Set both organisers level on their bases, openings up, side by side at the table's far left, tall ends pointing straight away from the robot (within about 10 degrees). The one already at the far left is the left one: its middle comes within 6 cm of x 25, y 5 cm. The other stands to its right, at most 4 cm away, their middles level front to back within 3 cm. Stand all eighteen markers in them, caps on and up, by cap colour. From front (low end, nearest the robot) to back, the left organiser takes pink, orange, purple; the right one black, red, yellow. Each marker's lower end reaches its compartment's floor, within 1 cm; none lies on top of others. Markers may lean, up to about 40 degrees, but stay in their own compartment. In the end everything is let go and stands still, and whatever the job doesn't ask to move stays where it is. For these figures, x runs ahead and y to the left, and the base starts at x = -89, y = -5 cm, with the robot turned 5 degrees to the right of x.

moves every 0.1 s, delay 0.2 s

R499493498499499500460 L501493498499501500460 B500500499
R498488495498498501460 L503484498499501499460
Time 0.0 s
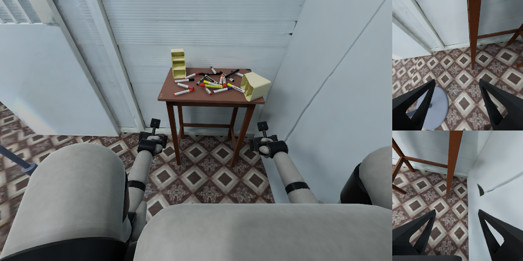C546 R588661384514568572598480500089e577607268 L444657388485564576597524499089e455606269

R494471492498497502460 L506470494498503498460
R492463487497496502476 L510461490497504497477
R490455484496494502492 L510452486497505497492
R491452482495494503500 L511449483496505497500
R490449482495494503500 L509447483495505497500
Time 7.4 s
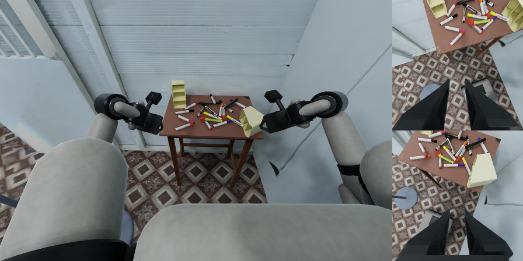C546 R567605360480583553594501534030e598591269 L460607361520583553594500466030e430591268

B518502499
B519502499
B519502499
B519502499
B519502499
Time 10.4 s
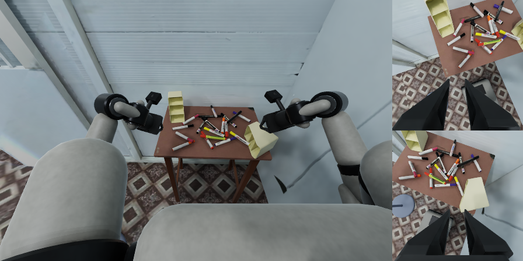C546 R568607358480583553594501534030e599592267 L461609358519583553594500466030e431592266

B519502499
B519502499
B519502499
B519502499
B519502499
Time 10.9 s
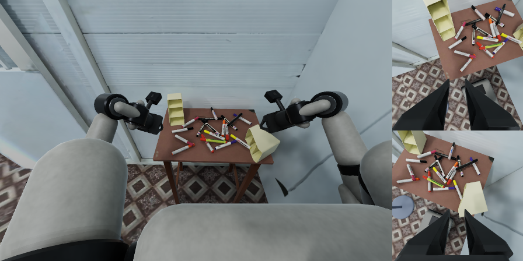C546 R568608360480583553594501534030e598593269 L461610360519583553594500466030e431594268

B519502499
B518502499
B518502499
B518502499
B519502499
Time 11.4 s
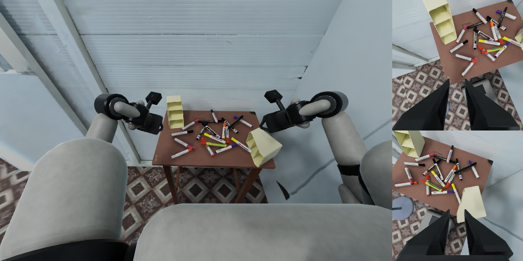C546 R569607360481583553594501534030e599592269 L462609361520583553594500466030e432593269

B519502499
B519503499
B519503499
B518502499
B518502499
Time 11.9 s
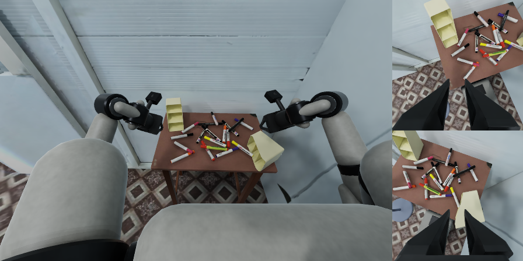C545 R571603355480583553594501534030e601589264 L464605356519583553594500466030e434589263

B518502499
B519502499
B519502499
B519502499
B519502499
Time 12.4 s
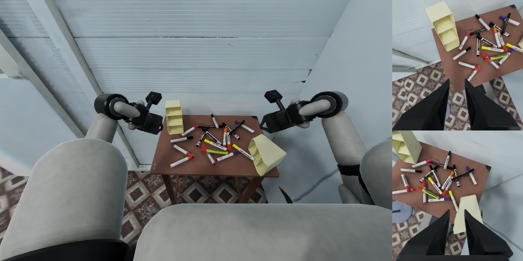C546 R569601358480583553594501535030e600586267 L462603357519583553595500467030e433587264

B519502499
B518502499
B518502499
B518502499
B519502499
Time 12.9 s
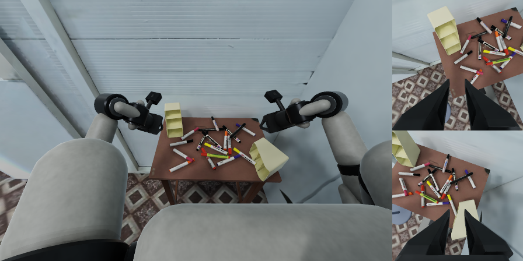C546 R567606362481583553594501533030e597592271 L460608364520583553594500465030e430592272

B519502499
B519502499
B519502499
B518502499
B518502499
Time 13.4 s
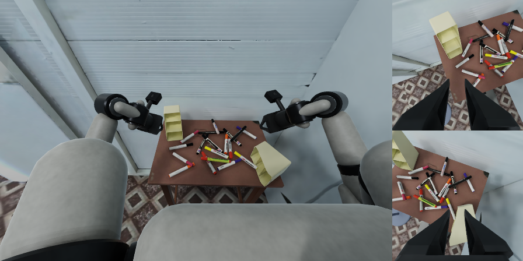C546 R568604359481583553594501533030e598589267 L461606360520583553594500465030e430590268

B518503499
B519503499
B519502499
B519502499
B519502499
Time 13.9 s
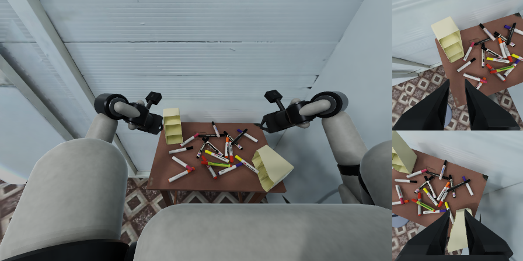C546 R568606363481583553594501533030e598592271 L461608364520583553594500465030e431592272

B518502499
B518502499
B518502499
B519502499
B519502499
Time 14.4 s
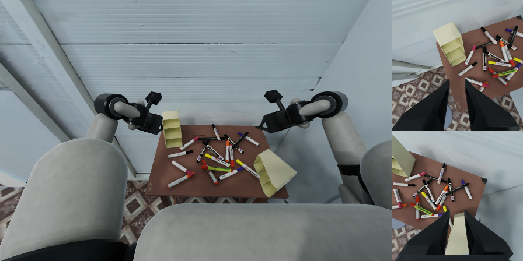C546 R568605360480583553594501534030e599590269 L461607361519583553594500466030e431591268

B519502499
B519502499
B519502499
B518502499
B518502499
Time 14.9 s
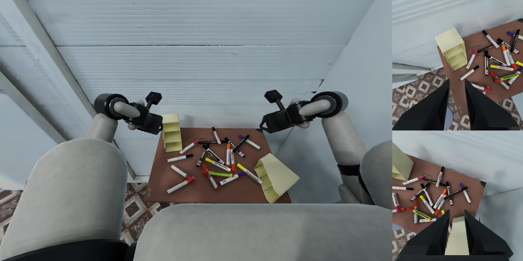C546 R569605358481583553594501533030e599590266 L462607359520583553594500465030e432591267

B518502499
B519502499
B514502499
B509502499
hold
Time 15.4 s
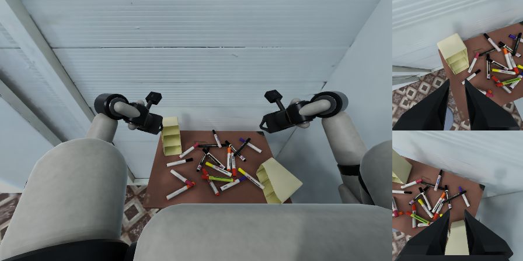C546 R569602356481583553594501533030e599587264 L463604358520583553594500465030e432588265

hold
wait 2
L500502502501498499500
L500506504502496498500
L500514507505492497500
L500520509507489496500
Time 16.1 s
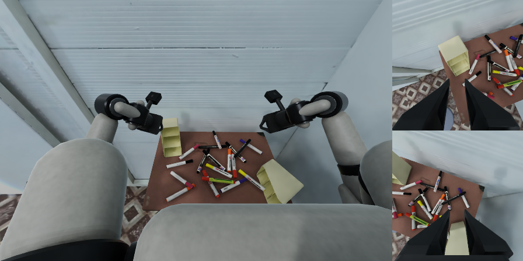C546 R568606358480583553594501534030e598591267 L461608359519582555595499468030e433594264

L502528507508487495500
L502530506509486496500
L500532502509486497500
L499532499510486497500
L500520497506491498500
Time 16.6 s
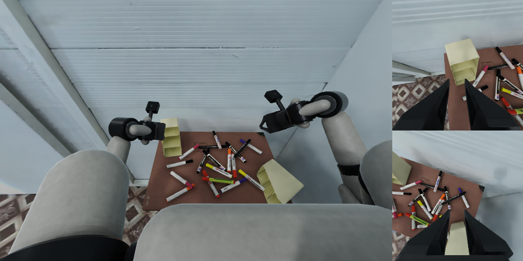C546 R568606358480583553594501534030e598591267 L459621364508571570600498491030e442603256

L500519496505493500500e524512482
L496516500508492502500e525511482
L502520497506493499500
L503514496503496499500
L499510499503496500500
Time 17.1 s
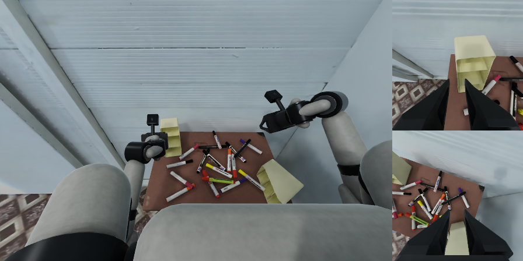C546 R568606358480583553594501534030e598591267 L458631363495560580600499507030e453610246

L499508501504497501500e522506493
L499510500503497501500e527506493
L503512498502497499500
L503509500502498500500
L501505500
